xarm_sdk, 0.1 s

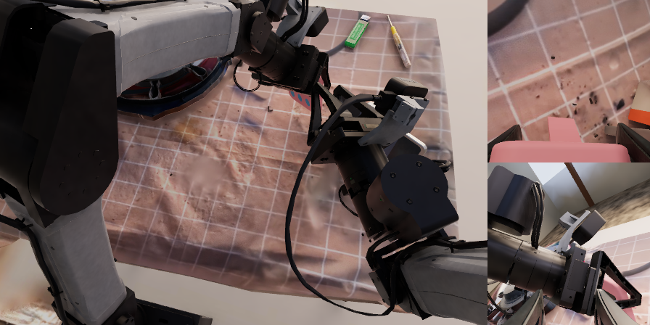R 348 -8 159, 88 48 4, 43 -73 -53, 36. L 442 31 58, 30 -47 -83, -36 -86 36, 65. Camera 61 -3 549, 39 20 -90, 23 -97 -12
right.set_servo_cartesian([347.9, -7.8, 158.9, -85.8, -57.8, -64.7])
right.set_gripper_position(314)
left.set_servo_cartesian([442.2, 30.9, 58.1, 156.7, -25.5, -12.4])
left.set_gripper_position(564)

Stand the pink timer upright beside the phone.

right.set_servo_cartesian([351.5, -5.8, 143.4, -91.2, -58.3, -60.7])
right.set_gripper_position(323)
left.set_servo_cartesian([450.9, 37.9, 58.6, 159.2, -27.7, -12.5])
left.set_gripper_position(212)
